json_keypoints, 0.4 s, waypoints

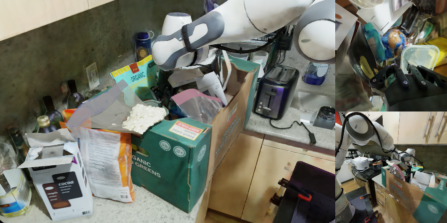R 692 -87 190, 14 4 -99, 29 95 8, 27. Camera 216 569 720, 47 -67 -57, -82 -57 0
{"arm": {"points": [674.8, -92.0, 308.9, 685.0, -109.6, 188.2, 698.5, -64.3, 192.1]}}

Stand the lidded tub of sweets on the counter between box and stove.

{"arm": {"points": [675.6, -90.9, 304.2, 686.1, -103.5, 182.9, 699.1, -57.5, 188.8]}}
